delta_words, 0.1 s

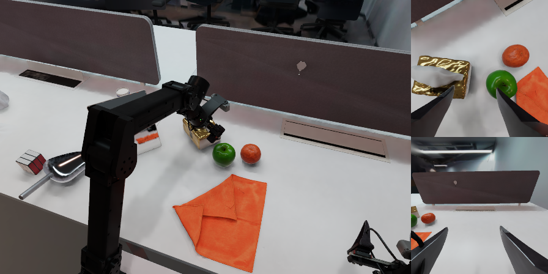R 396 517 208, 28 -3 96, 96 -1 -28, 88. L 19 588 585, 41 86 29, 61 -2 -80, 78. Camera 697, 0 73 69, 100 0 0

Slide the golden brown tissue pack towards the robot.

R right 0 L left 13 up 5 away 36 tipaway 3 ccw 10 tipright 2 close 1
